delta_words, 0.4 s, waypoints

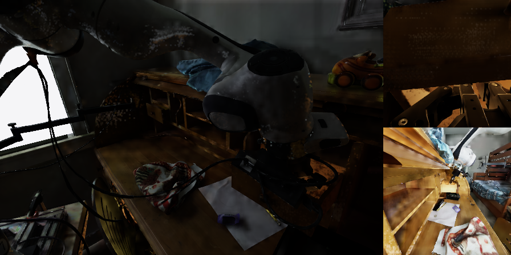R 233 328 371, 36 89 28, -55 -4 84, 10. Camera 521, -3 39 92, 100 7 0

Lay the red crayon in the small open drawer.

R left 18 up 72 near 9 tipaway 0 open 14
